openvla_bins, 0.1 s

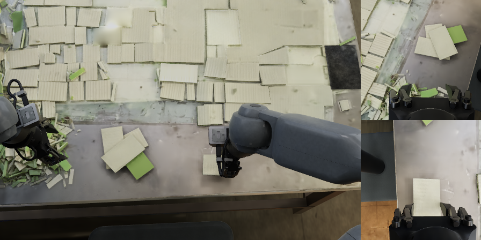R 116 117 1233, -11 35 93, -2 -94 35, 57. L -302 63 1159, 25 20 95, 38 88 -29, 73. Camera 1251, 0 -32 -95

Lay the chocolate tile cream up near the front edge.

128 129 130 130 131 127 127 128 128 128 128 128 128 211
